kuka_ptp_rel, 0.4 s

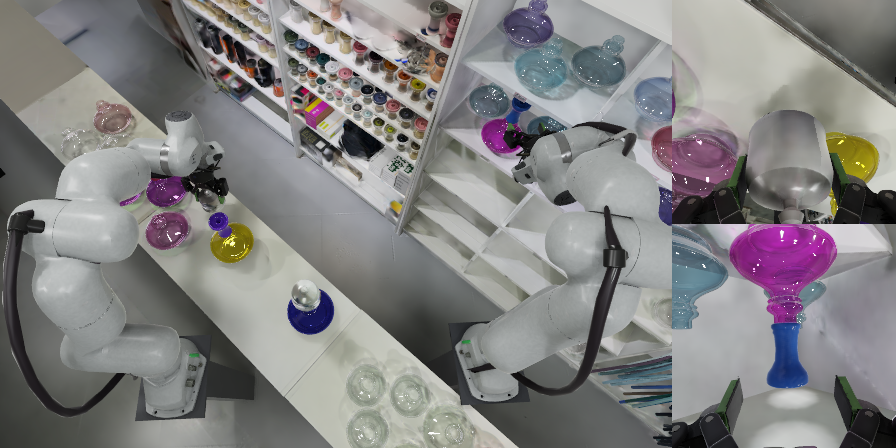R joints 31 -2 -47 -134 152 157 22, 616 -628 291, 93 -5 -38, 5 100 0, 88. L joints -4 18 -5 -121 0 125 2, 507 382 113, -22 2 -97, -19 -98 3, 76. Camera -149 -26 1308, 41 -1 -91, -4 -100 -1

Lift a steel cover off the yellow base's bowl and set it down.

L: PTP_REL {A1 -0.23, A2 6.01, A3 0.42, A4 1.08, A5 0.09, A6 5.12, A7 -0.92}
L: GRIP(36.4)
